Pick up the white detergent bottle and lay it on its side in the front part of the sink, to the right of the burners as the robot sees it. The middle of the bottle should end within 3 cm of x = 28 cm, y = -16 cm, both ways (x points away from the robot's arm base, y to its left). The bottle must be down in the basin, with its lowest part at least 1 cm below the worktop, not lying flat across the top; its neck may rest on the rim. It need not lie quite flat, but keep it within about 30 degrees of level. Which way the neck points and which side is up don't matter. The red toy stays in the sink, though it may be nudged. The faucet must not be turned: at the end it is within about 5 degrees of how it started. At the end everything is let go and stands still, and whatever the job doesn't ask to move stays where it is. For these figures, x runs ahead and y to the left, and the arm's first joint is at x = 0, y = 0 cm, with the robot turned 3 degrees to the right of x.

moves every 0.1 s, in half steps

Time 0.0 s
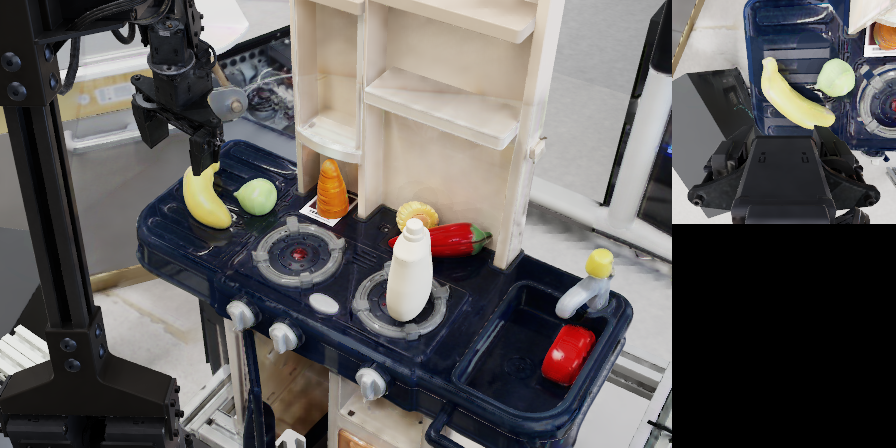C540 R466617413494599513419487557051

R517484486
R534464479504500498500
R557454463509496491500
R574452451513496489500
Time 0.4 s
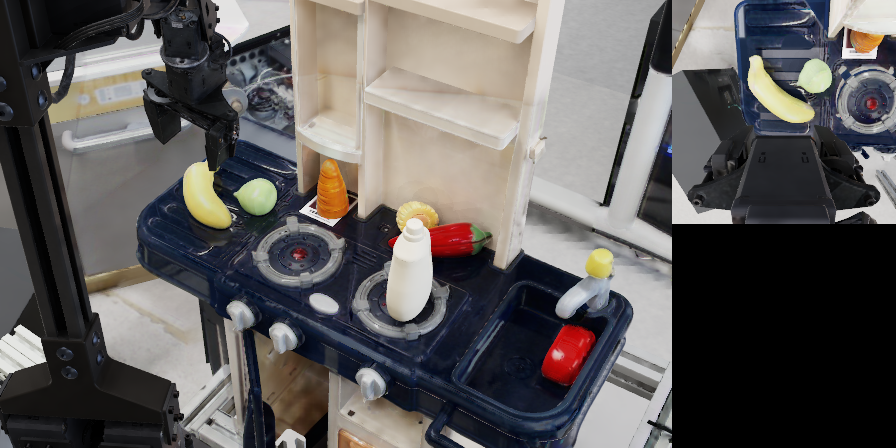C540 R472612408496599516416488554051

R585456442515496487500
R589462440515496485500
R591470438515498485500
R591474438515498487500
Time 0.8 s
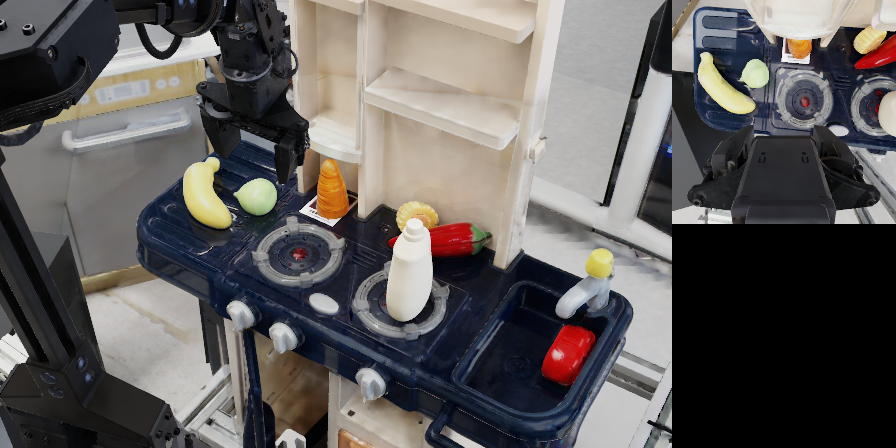C540 R488606395503598522412493546051

R593482437517500486500
R593488437517500484500
R583492442515502487500
R578496449515502487500
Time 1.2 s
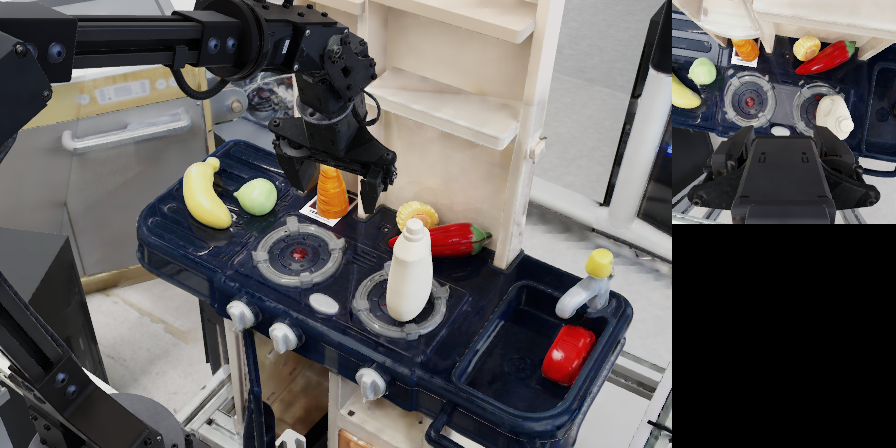C540 R504605384510594531409497540051

R566500458513502489500
R557500463511504491500
R544502474507504493500
R534504479504506498500
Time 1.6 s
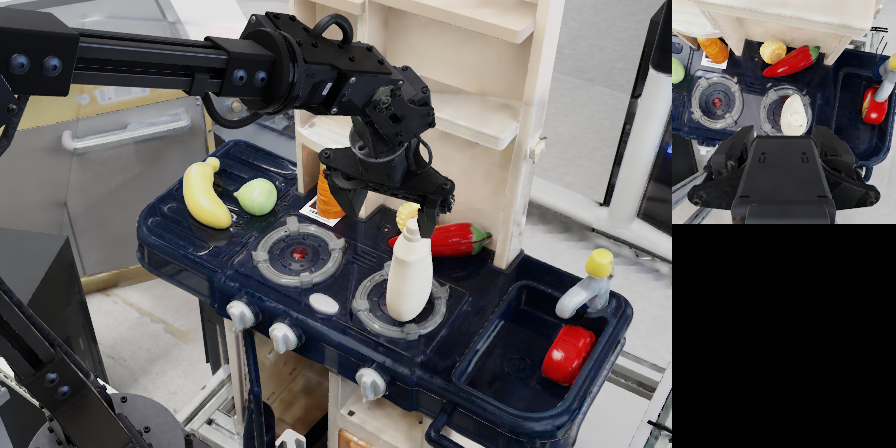C540 R513605378515592537408499539051

R519502490
R512500495
R508496499
R508496499
R506496501
R506496501
R506498499
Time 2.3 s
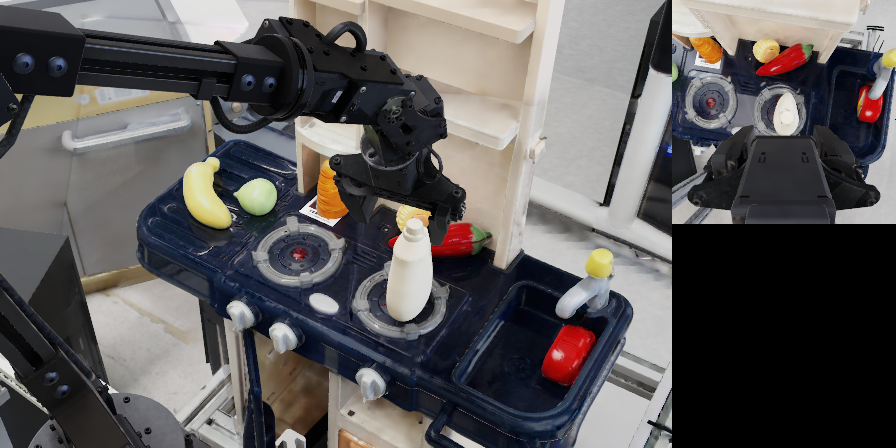C540 R515606377515591537409499541051

hold
hold
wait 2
R503518506
R503538514500500498500
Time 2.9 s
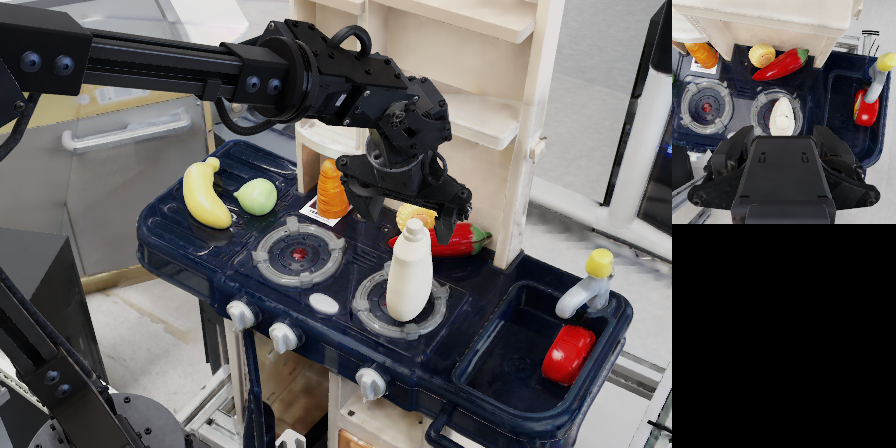C540 R517607377518590539409500542051

R501548514
R497548512
R497540512
R497534512
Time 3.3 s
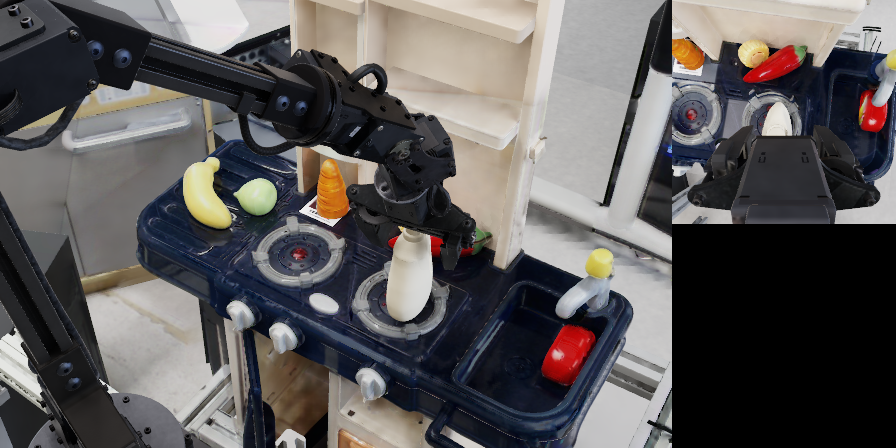C540 R518615379518591538410500543051

R497526510
R497520508
R494512505500498502460
R494506503500496500460
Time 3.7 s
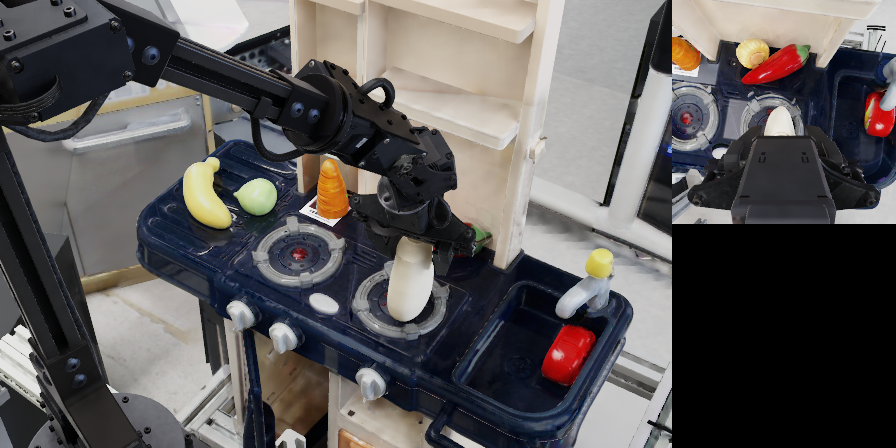C540 R519618381518591538410500543032

R494504501500498500463
R494502501498498502473
R494502501498498502473
R494504501498498502473
R496502500
R496502500
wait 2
R502484498490490497490
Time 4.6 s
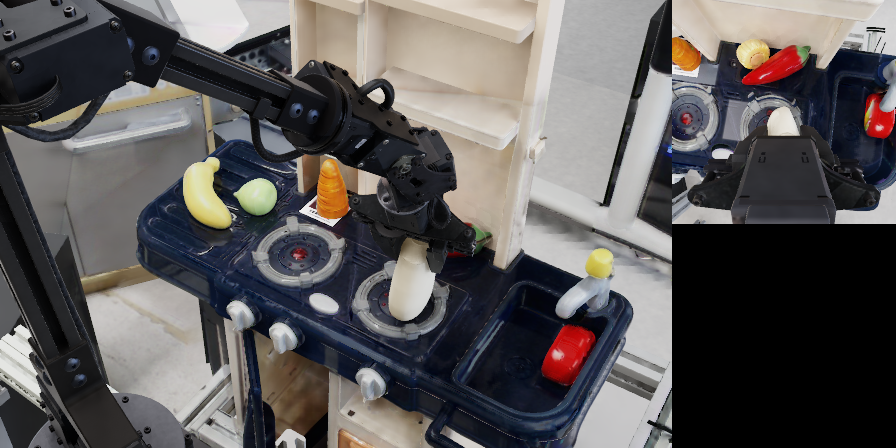C540 R519618381518590539409500543027

R508468495481482494490
R515468493469468487490
R523474492458458482490
R526480494454456482490
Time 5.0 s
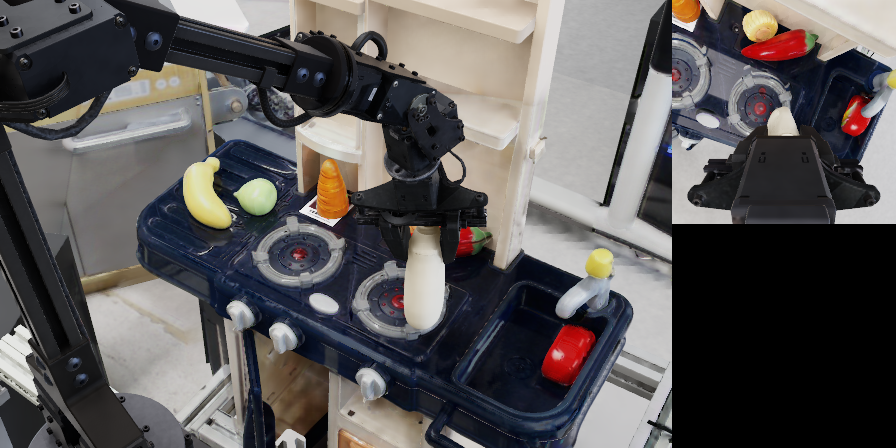C540 R520614378518597517402516515027

R523488492454456482490
R523496488454454484490
R525500486454454484490
R525504484452454482490
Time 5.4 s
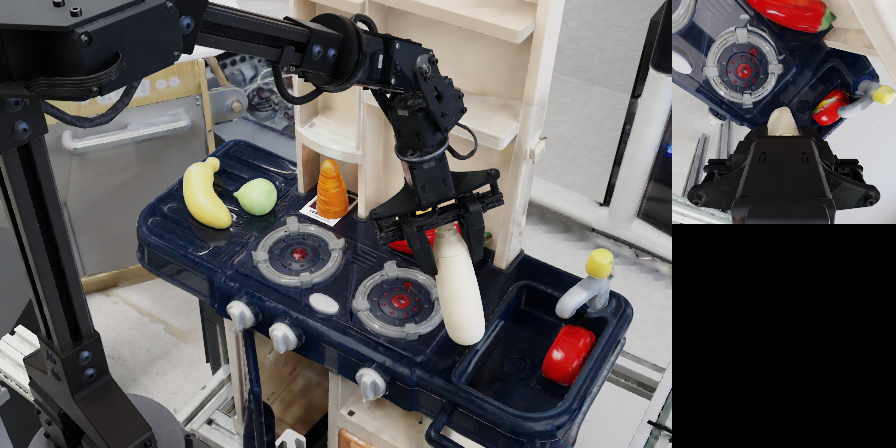C540 R525615374529595491407525474027

R521508484452454482490
R519512486452454484490
R516516482450454484490
R514522483450454484490
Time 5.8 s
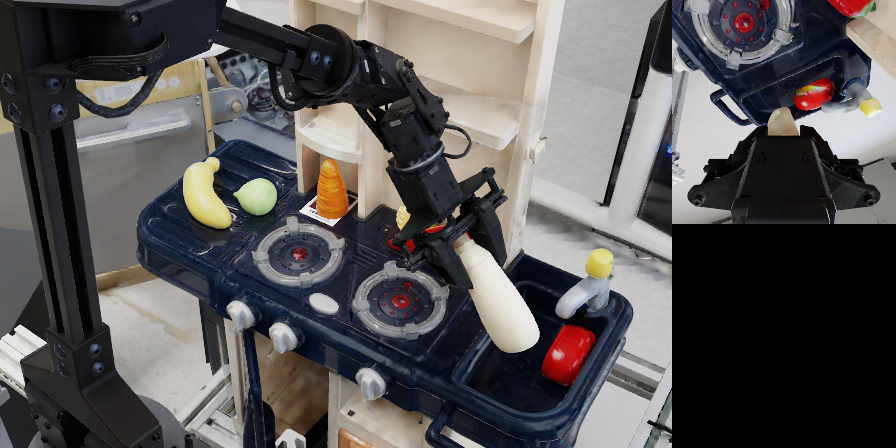C540 R530616372548584473426522437027

R508526481450456484490
R506534481450456484490
R507538483453456486490
R505544488471474493490
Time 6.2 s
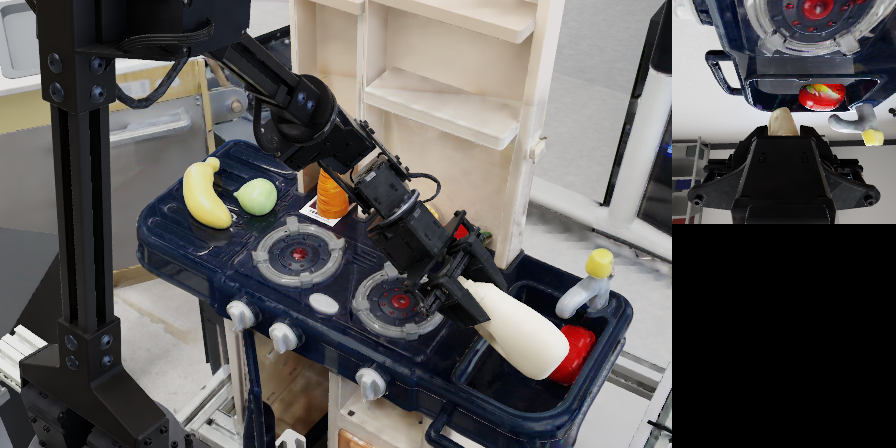C540 R531623368566566465451502413027

R505546490488490497490
R505538493
R504534496
R504524496
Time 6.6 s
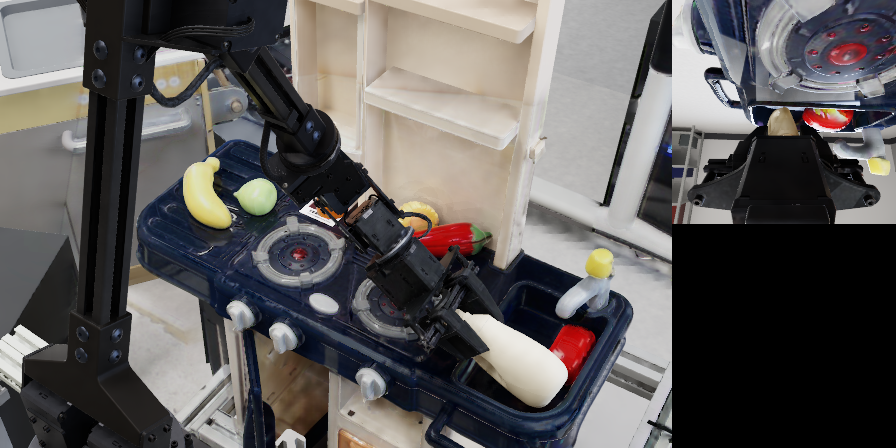C540 R531630367568564464454499411027

R504518496
R504508498
R502506498
R502504500
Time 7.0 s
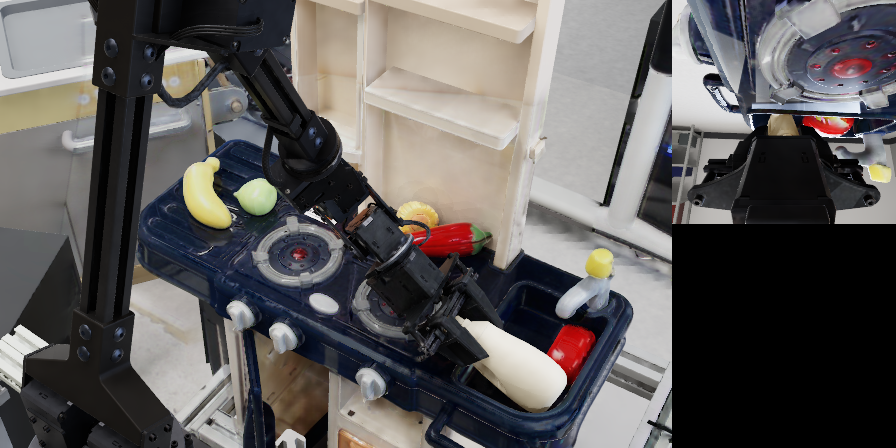C540 R532632367568563464454499411027

hold
hold
hold
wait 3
R500500500500500500524
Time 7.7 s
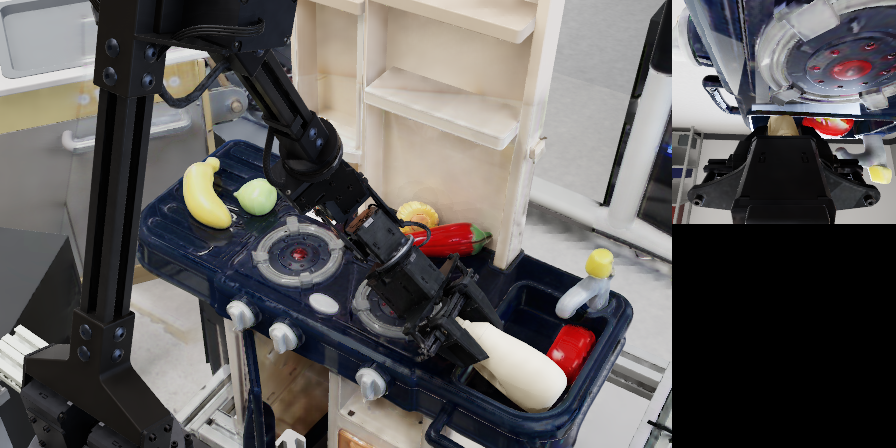C540 R532632367568564464454499411029

R500500500500500500524
R500498500500500500520
R500496500
R491484507
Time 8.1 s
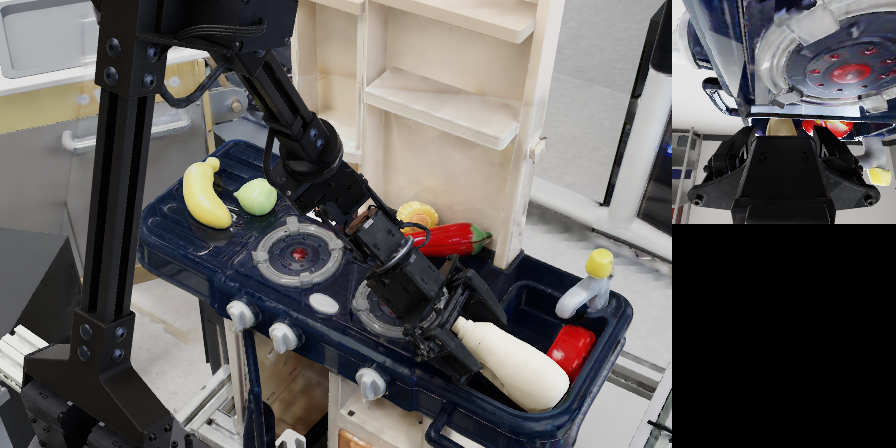C540 R531632367568564464454499411050

R479474510
R473458514
R469444515
R473438512
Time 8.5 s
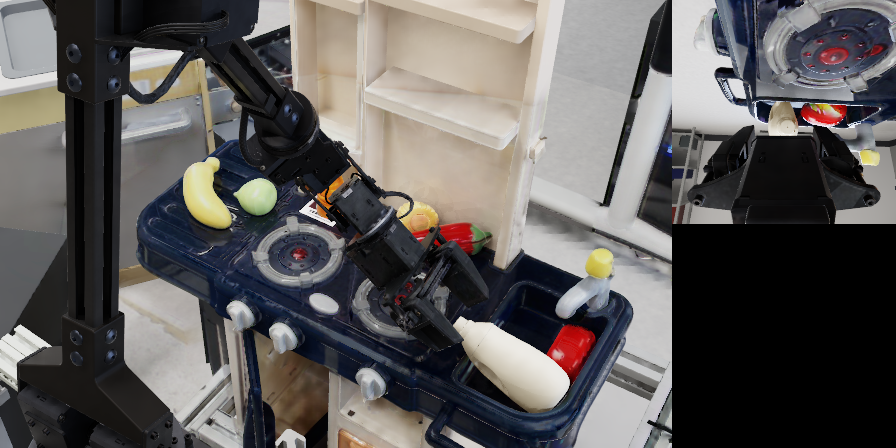C540 R527627369567565464454499411050

R479438512
R487448507
R492458505
R496474502
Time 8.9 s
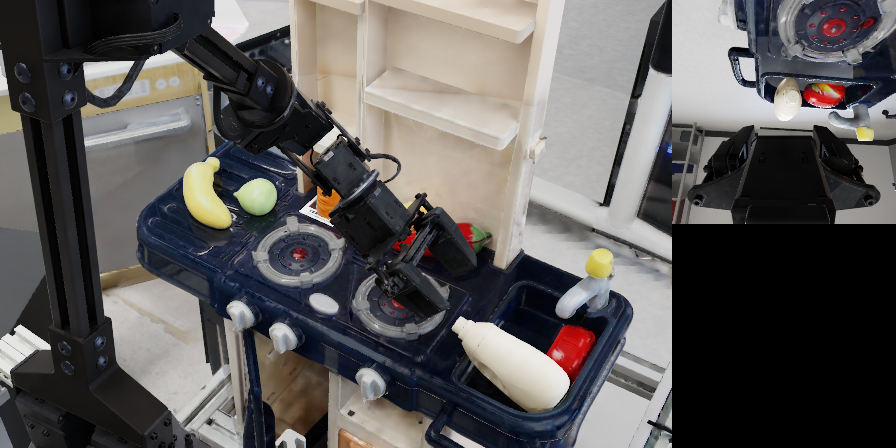C540 R524617369567564464455498411050

R498486502
R498492502
R498494502
R496494502
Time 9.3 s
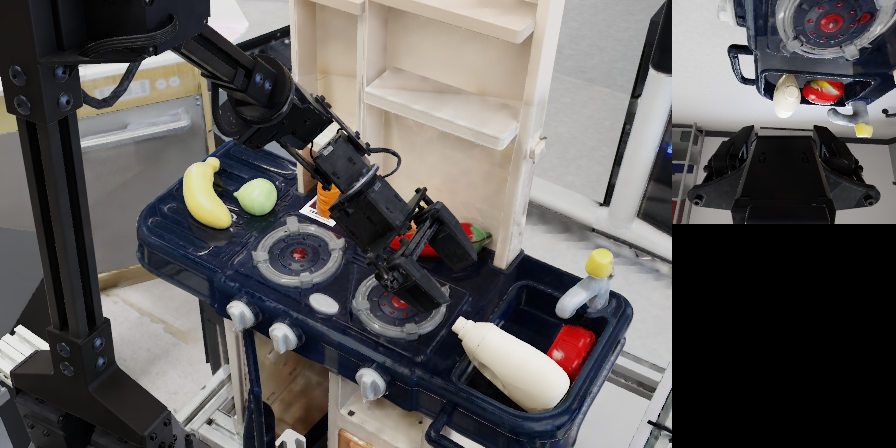C540 R524617370567564464454498411050

R498496500
hold
hold
hold
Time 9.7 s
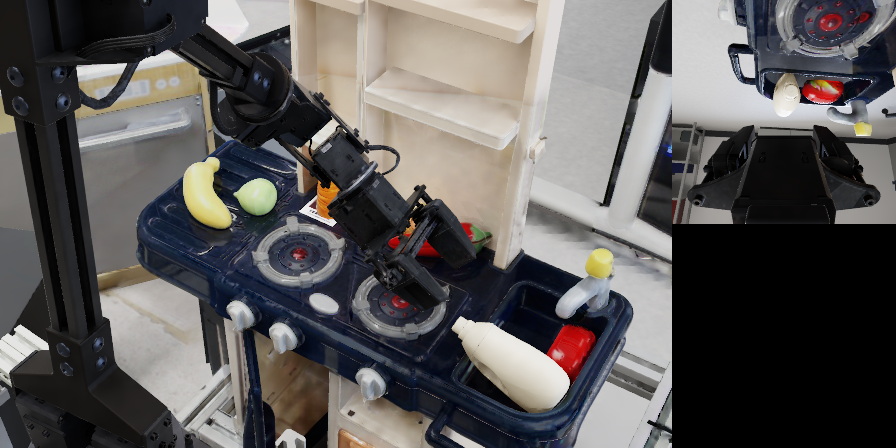C540 R524616370567564464454498411050

hold
hold
hold
hold
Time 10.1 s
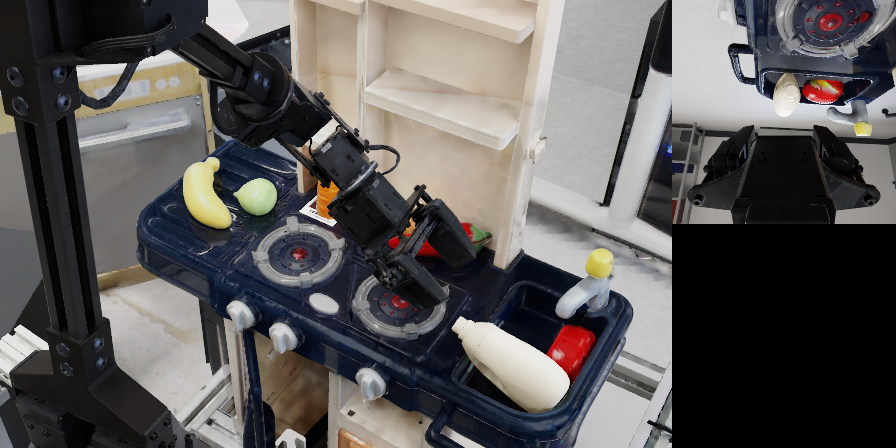C540 R524616370567564464454498411050

hold
hold
hold
hold
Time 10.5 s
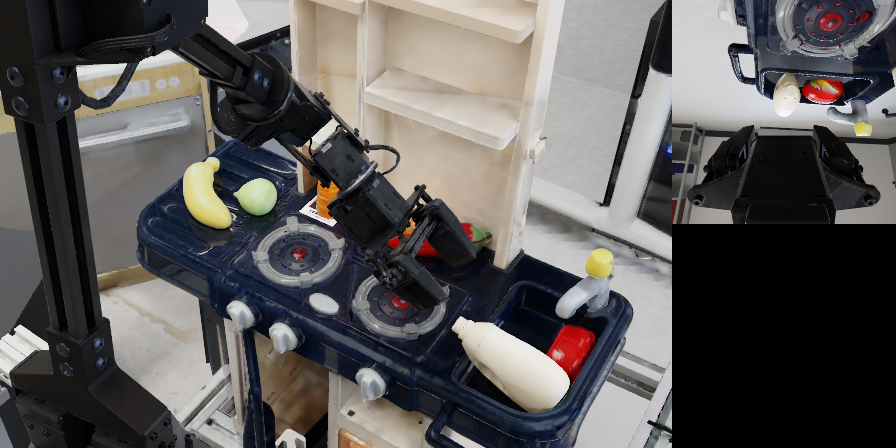C540 R524616370567564464454498411050

hold
hold
hold
hold
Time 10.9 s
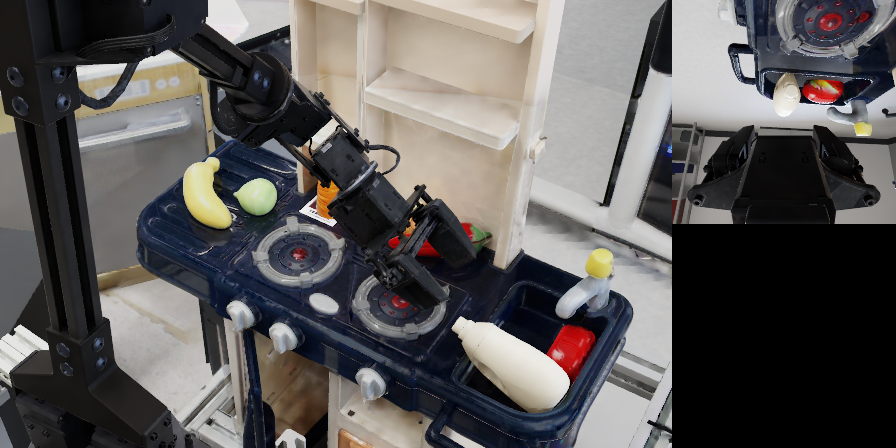C540 R524616370567564464454498411050

done
